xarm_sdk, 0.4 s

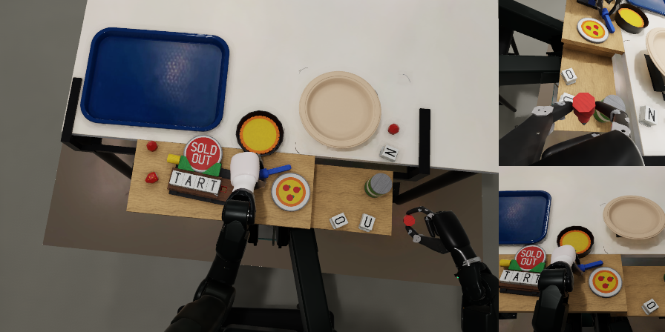R 371 -328 119, 18 71 -68, 96 2 27, 26, tips 0 102 181, 1 142 180, -8 100 123, -30 101 120, -51 110 120. L 478 44 15, 10 -48 -87, 97 24 -2, 24, tips 12 108 184, 12 149 184, 14 106 127, 37 110 123, 59 116 121. Camera 226 54 1233, 22 2 -98, 9 -100 0
right.set_servo_cartesian([370.9, -328.2, 118.5, 158.8, -42.9, 105.7])
right.set_gripper_position(310)
right.move_thumb(-0.2, 102.3, 181.4)
right.move_index(0.9, 142.2, 180.1)
right.move_middle(-7.9, 100.3, 123.4)
right.move_ring(-29.8, 100.9, 120.1)
right.move_little(-51.3, 110.0, 120.0)
left.set_servo_cartesian([477.7, 43.7, 15.4, -178.4, 29.4, 104.8])
left.set_gripper_position(283)
left.move_thumb(12.1, 108.2, 183.9)
left.move_index(11.7, 148.8, 184.5)
left.move_middle(14.4, 105.7, 127.1)
left.move_ring(36.8, 110.2, 123.1)
left.move_little(58.9, 116.0, 120.7)

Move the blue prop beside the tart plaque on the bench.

right.set_servo_cartesian([370.6, -328.0, 118.7, 158.9, -43.0, 105.7])
right.set_gripper_position(112)
right.move_thumb(-0.2, 102.1, 181.5)
right.move_index(1.0, 141.6, 180.0)
right.move_ring(-29.7, 100.9, 120.0)
left.set_servo_cartesian([477.9, 43.6, 14.8, -178.5, 29.7, 104.8])
left.set_gripper_position(433)
left.move_thumb(12.0, 108.2, 183.9)
left.move_index(11.9, 152.6, 184.9)
left.move_ring(36.8, 110.2, 123.0)
